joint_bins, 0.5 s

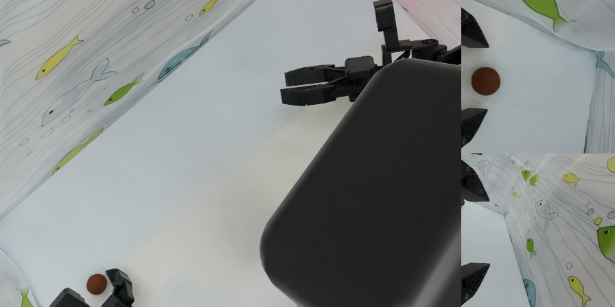R joints 39 -27 1 -95 -56 7 44, 247 -193 195, 69 68 -26, 25 -56 -79, 78. L joints 28 20 -1 -99 25 31 8, 272 320 41, 52 3 -85, 5 -100 0, 78. Camera 147 65 1111, 10 -11 -99, -75 -66 0

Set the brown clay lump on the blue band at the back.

128 128 128 128 128 128 128 193 119 126 125 143 125 122 126 144
